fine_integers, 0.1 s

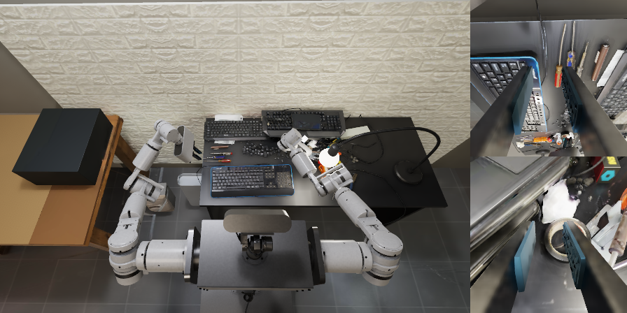R 658 -340 51, 46 -56 -69, -77 -63 0, 24. L 539 253 138, 7 -38 -92, 100 -1 8, 26. Camera -113 38 1283, 49 2 -87, 1 -100 -2
65800,-34016,5123,23661,-11183,10045,2384,53923,25288,13767,20022,19556,-3160,2589

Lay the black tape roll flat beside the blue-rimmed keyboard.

66290,-34199,4051,23671,-11184,10030,2372,53924,25290,13767,20021,19557,-3160,2545
